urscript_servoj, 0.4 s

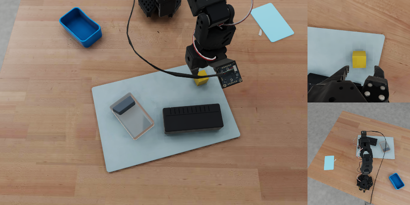R joints -24 8 13 63 91, 198 96 50, 11 4 -99, -37 93 0, 40. Camera 413 -6 469, -33 -1 -94, -2 100 -1
servoj([-0.4165, 0.1350, 0.2199, 1.1021, 1.5816])
rq_move(166)

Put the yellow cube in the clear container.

servoj([-0.4290, 0.2092, 0.3038, 0.9606, 1.5861])
rq_move(184)
